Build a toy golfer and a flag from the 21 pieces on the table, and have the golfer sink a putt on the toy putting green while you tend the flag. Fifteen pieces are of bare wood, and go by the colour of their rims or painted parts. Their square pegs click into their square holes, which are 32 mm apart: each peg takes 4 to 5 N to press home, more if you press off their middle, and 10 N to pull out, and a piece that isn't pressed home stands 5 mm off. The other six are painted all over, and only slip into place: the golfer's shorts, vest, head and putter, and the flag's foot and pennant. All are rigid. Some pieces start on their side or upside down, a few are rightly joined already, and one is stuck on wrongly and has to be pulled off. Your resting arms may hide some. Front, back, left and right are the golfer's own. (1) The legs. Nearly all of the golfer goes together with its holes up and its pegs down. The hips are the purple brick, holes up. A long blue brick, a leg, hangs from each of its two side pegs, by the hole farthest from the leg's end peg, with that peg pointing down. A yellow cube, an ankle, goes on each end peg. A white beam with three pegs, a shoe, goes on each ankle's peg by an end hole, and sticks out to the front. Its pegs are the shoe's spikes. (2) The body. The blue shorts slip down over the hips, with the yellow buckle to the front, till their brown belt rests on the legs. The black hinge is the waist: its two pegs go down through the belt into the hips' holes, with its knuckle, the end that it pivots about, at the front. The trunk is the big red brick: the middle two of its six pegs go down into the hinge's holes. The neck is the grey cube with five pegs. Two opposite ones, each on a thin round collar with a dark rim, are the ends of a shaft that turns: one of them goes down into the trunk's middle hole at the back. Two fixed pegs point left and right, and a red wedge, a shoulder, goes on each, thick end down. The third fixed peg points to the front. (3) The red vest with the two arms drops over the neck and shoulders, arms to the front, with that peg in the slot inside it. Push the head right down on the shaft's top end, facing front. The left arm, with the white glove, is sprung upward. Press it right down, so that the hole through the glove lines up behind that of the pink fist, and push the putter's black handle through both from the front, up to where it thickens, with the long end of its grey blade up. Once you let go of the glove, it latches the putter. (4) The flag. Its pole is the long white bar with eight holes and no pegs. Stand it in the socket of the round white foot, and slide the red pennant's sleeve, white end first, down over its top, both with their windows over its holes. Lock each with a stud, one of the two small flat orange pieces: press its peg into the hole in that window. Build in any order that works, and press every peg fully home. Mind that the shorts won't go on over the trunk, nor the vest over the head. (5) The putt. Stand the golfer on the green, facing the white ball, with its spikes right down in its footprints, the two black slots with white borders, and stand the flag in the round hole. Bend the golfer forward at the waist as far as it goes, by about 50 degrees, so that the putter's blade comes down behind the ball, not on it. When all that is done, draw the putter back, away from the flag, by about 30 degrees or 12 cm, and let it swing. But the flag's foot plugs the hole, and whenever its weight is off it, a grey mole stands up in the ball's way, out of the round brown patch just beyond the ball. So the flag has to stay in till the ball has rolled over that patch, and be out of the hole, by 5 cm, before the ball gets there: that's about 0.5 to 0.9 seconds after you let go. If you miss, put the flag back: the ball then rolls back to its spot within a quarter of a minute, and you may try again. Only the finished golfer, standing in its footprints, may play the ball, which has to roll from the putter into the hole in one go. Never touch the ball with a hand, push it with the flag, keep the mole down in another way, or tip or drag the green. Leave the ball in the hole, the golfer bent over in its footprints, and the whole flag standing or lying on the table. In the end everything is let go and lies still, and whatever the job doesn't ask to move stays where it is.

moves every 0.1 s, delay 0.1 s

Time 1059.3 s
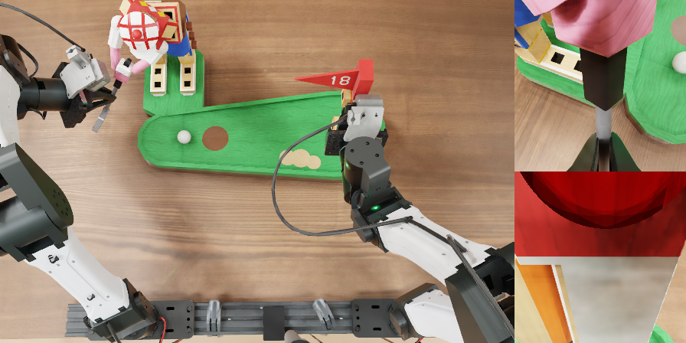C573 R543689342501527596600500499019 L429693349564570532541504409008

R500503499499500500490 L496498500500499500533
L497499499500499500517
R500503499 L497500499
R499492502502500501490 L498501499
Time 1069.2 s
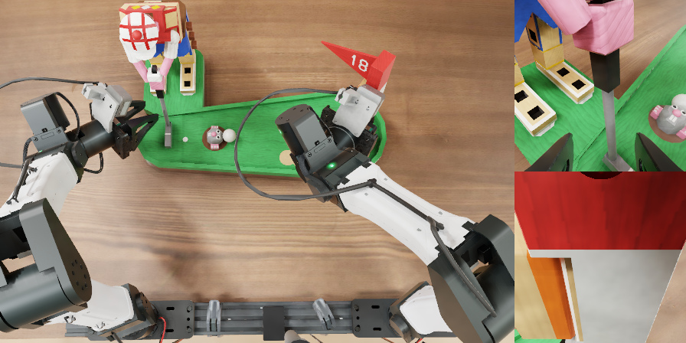C573 R550683338561530573578488439016 L448695343570537561569488429040

R491471506516505505490 L510514503493500496500
R493473506514505504490 L510514505495500497500
R492476506513504504490 L511514506495500498500
R492477506513504504490 L510516504494500498500
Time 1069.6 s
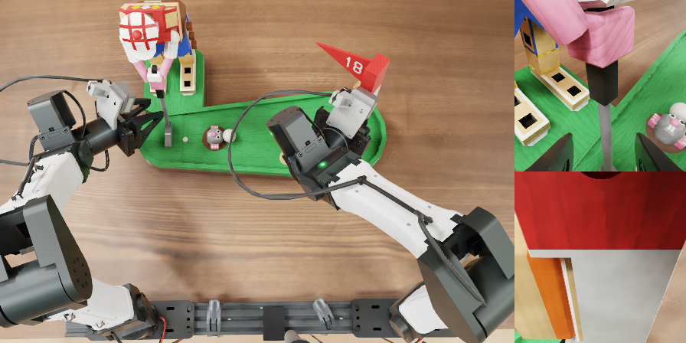C573 R548685339562529573578490438016 L451695344571536561569485429040

R492476506513504504490 L509517505495499498500
R491478506512503504490 L508517505495499499500
R491479507512503504490 L508517504494499499500
R492479507511502505490 L506516503495499499500
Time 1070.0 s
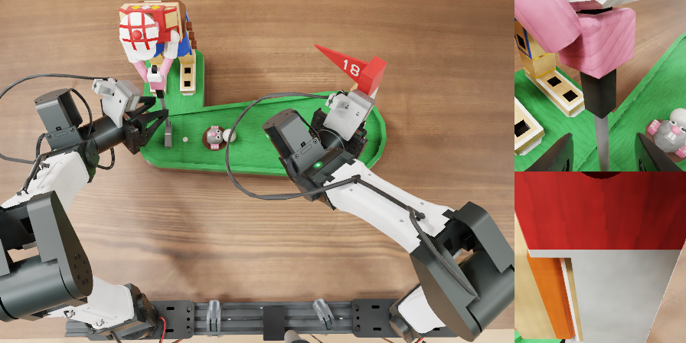C573 R548685338563526573577490437016 L453696345571536561569484429040

R492478507511502505490 L504515502495500499500
R493479507510502506490 L503515501495500499500
R493479507510502506490 L503514501495500500500
R493479507510502506490 L503513501496500500500
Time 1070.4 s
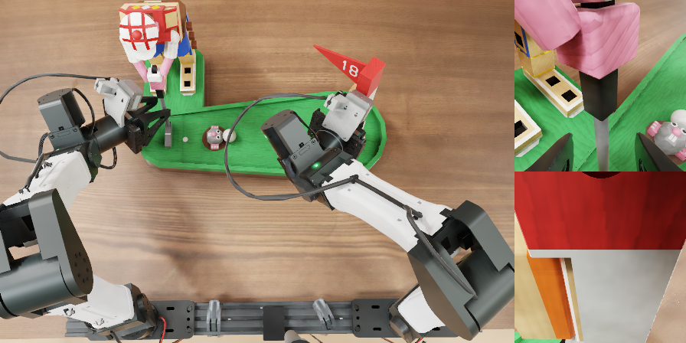C573 R548685338564526573577490437016 L453696346571536561569484429040

R493479508510502506490 L503513501496500500500
R493479508510502506490 L503512501496500500500
R493479507510502505490 L503512501496500500500
R493479507510501505490 L503512501496500500500
R493479507509501505490 L503512501496500500500
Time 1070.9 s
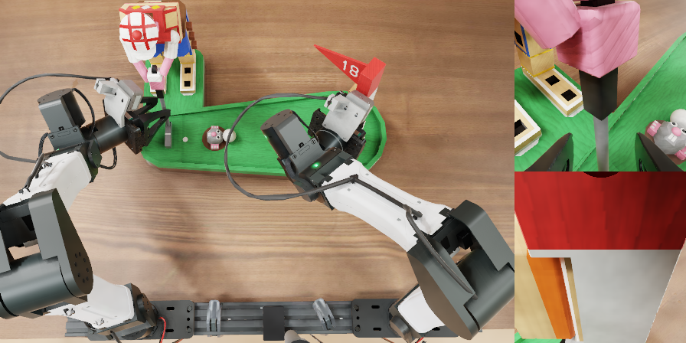C573 R548685338564526573577491436016 L453696346571536561569484429040

R493479507509501505490 L503512501496500500500
R494479506508502504490 L502511501497500500500
R494479506508502504490 L501507501
R494479506509502504490 L500503501
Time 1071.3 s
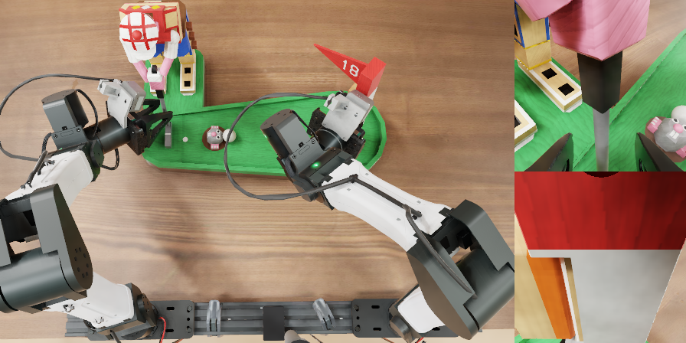C573 R547685338564526573577492436016 L453699346571538560569481430040

R494479506509501504490
R494479506509501504490
R494479506508501504490
R495479505508502503490
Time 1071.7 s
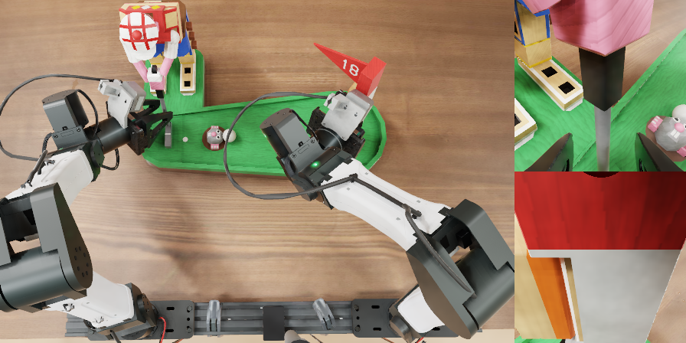C573 R547685339563526573577493436016 L453699346571538560569481430040

R495479505508502503490
R495479505508501503490
R495478506508501503490
R495479505508501503490
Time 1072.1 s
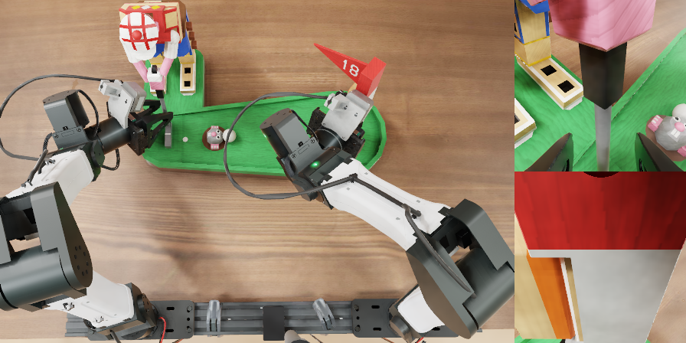C573 R547685339563526573577493436016 L454700346571538559569481430040

R495479505508502503490
R495479505508502504490
R495479505508501504490
R495478506508501503490
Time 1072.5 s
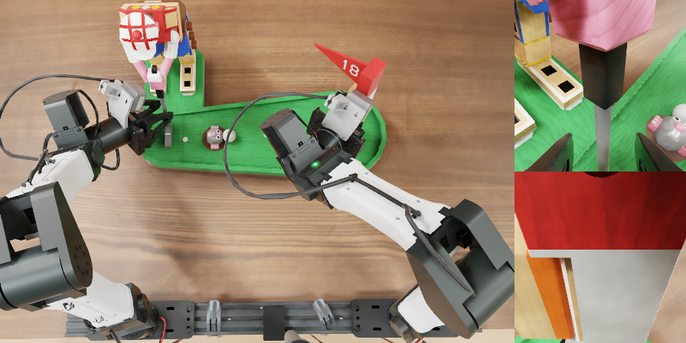C573 R547685339563526573577493436016 L454700346571538559569481430040

R495479506508501503490
R495473506511502505490
R495467505513502506490
R494466506514502506490
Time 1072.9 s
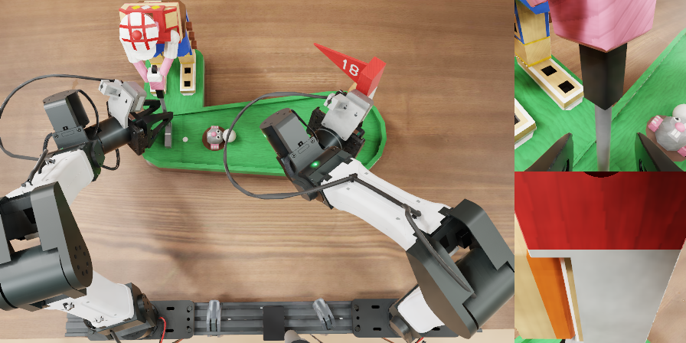C573 R547685339563526573577493436016 L454700346571538559569481430040

R493464506515502507490
R493464505515503506490
R493463505516503506490
R493463505515503506490
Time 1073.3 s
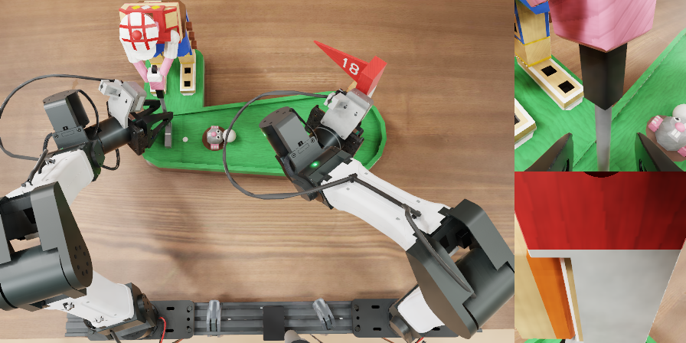C573 R546684340562525574577498436016 L454700346571538559569481430040

R496465503513503504490
R497466502512503504490
R497466502512503503490
R497466502512503504490
R497467502512503503490
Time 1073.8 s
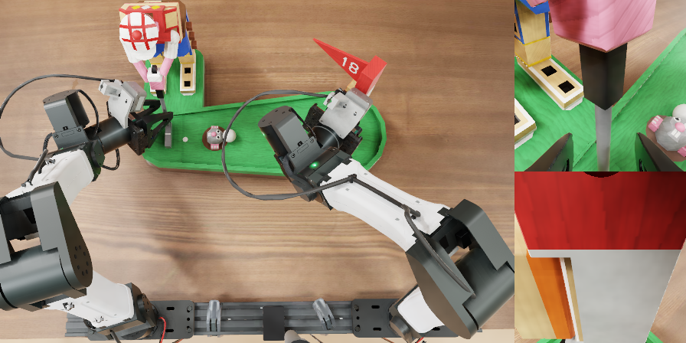C573 R545683340562524575577501436016 L454700346571538559569481430040

R498467502512503503490
R498467502511503503490
R499469501510504503490
R499469500511504503490
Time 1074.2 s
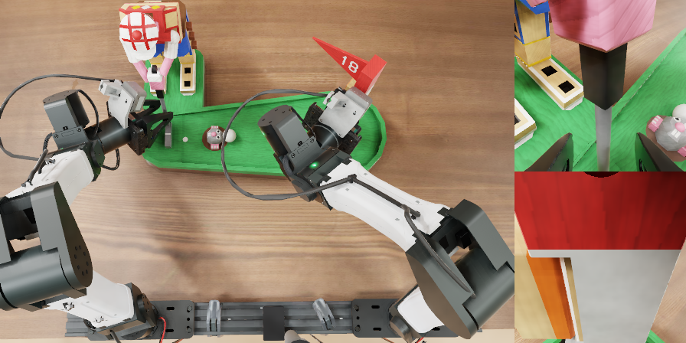C573 R545683341561524575577501437016 L454700346571538559569481430040

R498467502512504504490
R497466503513503504490
R497466503513503504490
R498467502512503504490
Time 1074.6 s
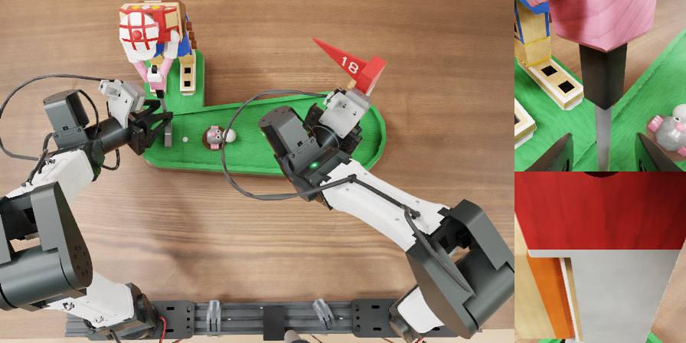C573 R545683341561524575577502437016 L454700346571538559569481430040

R499469500510504503490
R499469500510504503490
R498468502512503504490
R497466503513503505490
